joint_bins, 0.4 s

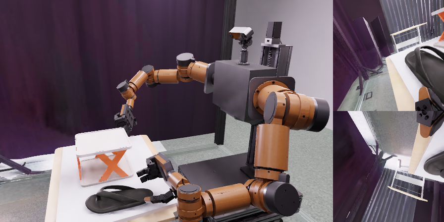R joints 164 -32 -11 70 -160 -37 -12, 729 -343 61, 80 -28 -53, -49 -82 -31, 115, tips -95 -58 161, -151 -179 143, -128 -201 141, -37 -90 43, -19 -109 35. L joints -100 -62 -109 72 -103 -91 -19, 678 291 65, 85 2 -53, 20 -93 30, 115, tips -95 59 160, -151 180 143, -127 202 141, -37 90 43, -18 109 36. Torso joints 333. Base. Camera 859 1121 729, -30 -89 -34, -95 32 0

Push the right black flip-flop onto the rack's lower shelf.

127 137 124 128 129 119 126 194 128 128 128 128 128 128 128 128 128 128 128 128 128 128 128 128 128 128 128 128 128 128 193 128 128 128 128 128 128 128 128 128 128 128 128 128 128 128 128 128 128 128
